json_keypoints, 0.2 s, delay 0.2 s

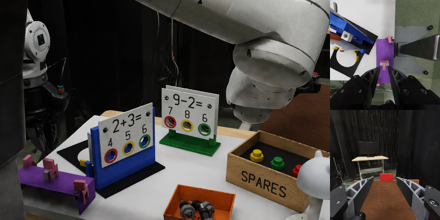R 576 -463 265, 94 -33 -10, -33 -94 -1, 57. L 246 65 144, 2 -10 -99, -100 -1 -2, 20. Camera -434 -465 611, 86 30 -42, 33 -94 0
{"right": {"points": [463.3, -422.9, 276.9, 588.8, -426.4, 265.4, 562.9, -499.1, 264.7]}, "left": {"points": [244.3, 77.9, 263.2, 226.3, 65.0, 143.5, 266.3, 65.6, 144.1]}}

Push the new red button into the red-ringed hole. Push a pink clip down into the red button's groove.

{"right": {"points": [419.4, -410.5, 278.4, 541.5, -410.0, 243.1, 513.2, -488.4, 242.8]}, "left": {"points": [244.2, 77.9, 263.2, 226.0, 64.9, 143.6, 266.2, 65.5, 144.1]}}
